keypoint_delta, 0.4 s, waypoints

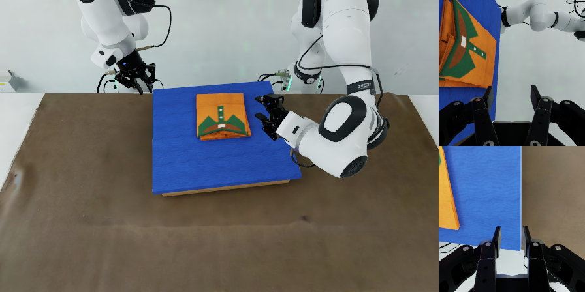R -238 683 707, 21 98 3, -97 21 -10, 32. L 133 639 593, -51 31 80, -9 -95 31, 56. Camera 884, 2 82 57, 100 -2 0

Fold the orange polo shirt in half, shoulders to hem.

R500500500505499500496501500 L500499499501503498501495501
